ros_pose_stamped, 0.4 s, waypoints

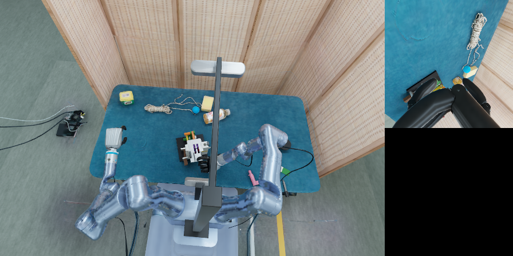R 278 26 111, 50 87 0, -2 1 -100, 2, tips -25 101 101, -48 106 127, -52 87 95, -55 85 65, -70 83 53. L 352 422 218, 54 -47 -70, 81 8 57, 38, tips 23 97 119, 45 124 139, 38 76 82, 48 74 63, 62 70 51. Camera -155 32 1297, 47 2 -88, 8 -100 2
right_pose: {position: {x: 0.2785, y: 0.0257, z: 0.1106}, orientation: {x: -0.681, y: 0.191, z: -0.176, w: 0.685}}
right_gripper: {position: 0.0019}
right_thumb: {thumb_x: -0.0251, thumb_y: 0.1011, thumb_z: 0.1006}
right_index: {index_x: -0.0481, index_y: 0.1056, index_z: 0.1270}
right_middle: {middle_x: -0.0525, middle_y: 0.0869, middle_z: 0.0951}
right_ring: {ring_x: -0.0551, ring_y: 0.0847, ring_z: 0.0648}
right_little: {little_x: -0.0704, little_y: 0.0828, little_z: 0.0531}
left_pose: {position: {x: 0.3519, y: 0.4216, z: 0.2182}, orientation: {x: 0.678, y: 0.626, z: 0.043, w: 0.384}}
left_gripper: {position: 0.0380}
left_thumb: {thumb_x: 0.0230, thumb_y: 0.0974, thumb_z: 0.1194}
left_index: {index_x: 0.0448, index_y: 0.1244, index_z: 0.1393}
left_middle: {middle_x: 0.0382, middle_y: 0.0760, middle_z: 0.0824}
left_ring: {ring_x: 0.0483, ring_y: 0.0745, ring_z: 0.0633}
left_little: {little_x: 0.0624, little_y: 0.0700, little_z: 0.0512}

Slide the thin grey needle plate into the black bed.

right_pose: {position: {x: 0.2883, y: 0.0285, z: 0.1106}, orientation: {x: -0.681, y: 0.192, z: -0.176, w: 0.685}}
right_gripper: {position: 0.0000}
right_thumb: {thumb_x: -0.0252, thumb_y: 0.1011, thumb_z: 0.1008}
right_index: {index_x: -0.0480, index_y: 0.1055, index_z: 0.1270}
left_pose: {position: {x: 0.3515, y: 0.4215, z: 0.2187}, orientation: {x: 0.677, y: 0.626, z: 0.043, w: 0.384}}
left_gripper: {position: 0.0437}
left_thumb: {thumb_x: 0.0229, thumb_y: 0.0975, thumb_z: 0.1193}
left_index: {index_x: 0.0447, index_y: 0.1232, index_z: 0.1391}
left_little: {little_x: 0.0623, little_y: 0.0700, little_z: 0.0511}
